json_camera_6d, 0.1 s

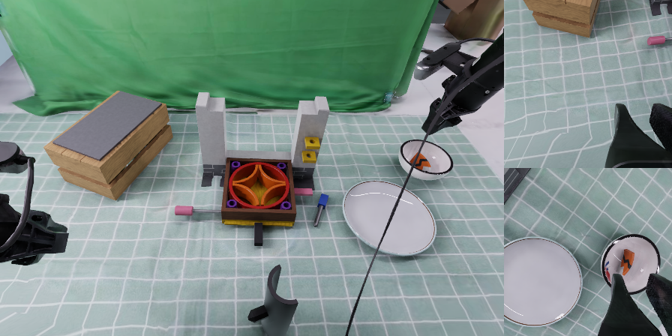R 350 -87 578, -9 44 89, 80 -50 33, 27. L -257 80 372, 4 20 98, 99 11 -6, 27. Camera 517, 3 -68 -73
{"right": {"position": [0.350, -0.087, 0.578], "rotation": [-0.593, -0.744, 0.308, 0.800, -0.503, 0.326], "gripper": 0.027}, "left": {"position": [-0.257, 0.080, 0.372], "rotation": [0.122, -0.973, 0.196, 0.992, 0.113, -0.059], "gripper": 0.027}}

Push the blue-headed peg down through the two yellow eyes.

{"right": {"position": [0.305, -0.074, 0.544], "rotation": [-0.851, -0.477, 0.218, 0.524, -0.744, 0.415], "gripper": 0.030}, "left": {"position": [-0.257, 0.080, 0.372], "rotation": [0.123, -0.973, 0.195, 0.992, 0.113, -0.058], "gripper": 0.026}}
